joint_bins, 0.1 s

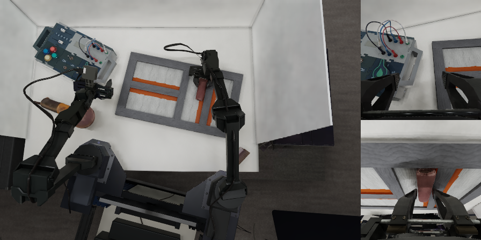R joints 20 57 -35 6 87 18, 453 -100 36, -36 0 -93, 1 -100 -1, 38. L joints 5 -20 59 -10 5 16, 335 323 198, 71 5 -70, -1 -100 -8, 67. Camera 85 -73 1202, 15 3 -99, 22 -98 0

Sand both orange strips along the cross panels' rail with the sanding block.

129 123 138 128 122 129 0 128 128 128 128 128 128 255
